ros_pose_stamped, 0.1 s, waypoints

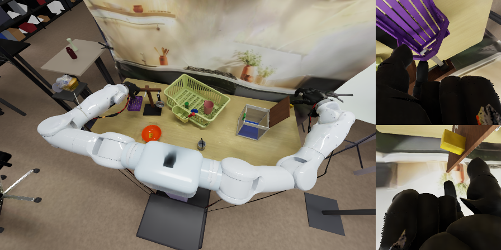R 562 -551 387, 30 69 -65, -95 30 -12, 33, tips 10 -117 209, 8 -169 192, -4 -126 111, 10 -126 101, 20 -115 89. L 479 443 237, 5 -25 -97, 98 22 -1, 19, tips 14 142 194, 18 165 185, -1 135 104, 16 126 89, 28 121 85. Camera -138 -92 1042, 50 12 -86, 24 -97 0
right_pose: {position: {x: 0.5621, y: -0.5511, z: 0.3867}, orientation: {x: -0.557, y: 0.719, z: 0.199, w: 0.366}}
right_gripper: {position: 0.0326}
right_thumb: {thumb_x: 0.0096, thumb_y: -0.1170, thumb_z: 0.2091}
right_index: {index_x: 0.0079, index_y: -0.1687, index_z: 0.1925}
right_middle: {middle_x: -0.0044, middle_y: -0.1257, middle_z: 0.1107}
right_ring: {ring_x: 0.0098, ring_y: -0.1262, ring_z: 0.1013}
right_little: {little_x: 0.0199, little_y: -0.1155, little_z: 0.0891}
left_pose: {position: {x: 0.4785, y: 0.4435, z: 0.2371}, orientation: {x: 0.620, y: 0.774, z: -0.083, w: 0.099}}
left_gripper: {position: 0.0193}
left_thumb: {thumb_x: 0.0135, thumb_y: 0.1416, thumb_z: 0.1941}
left_index: {index_x: 0.0182, index_y: 0.1647, index_z: 0.1850}
left_middle: {middle_x: -0.0013, middle_y: 0.1346, middle_z: 0.1041}
left_ring: {ring_x: 0.0159, ring_y: 0.1261, ring_z: 0.0886}
left_little: {little_x: 0.0285, little_y: 0.1214, little_z: 0.0849}

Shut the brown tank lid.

right_pose: {position: {x: 0.5554, y: -0.5613, z: 0.3765}, orientation: {x: -0.553, y: 0.721, z: 0.200, w: 0.366}}
right_gripper: {position: 0.0313}
right_middle: {middle_x: -0.0044, middle_y: -0.1257, middle_z: 0.1106}
left_pose: {position: {x: 0.4786, y: 0.4433, z: 0.2370}, orientation: {x: 0.623, y: 0.772, z: -0.081, w: 0.097}}
left_gripper: {position: 0.0228}
left_thumb: {thumb_x: 0.0143, thumb_y: 0.1421, thumb_z: 0.1937}
left_index: {index_x: 0.0186, index_y: 0.1639, index_z: 0.1844}
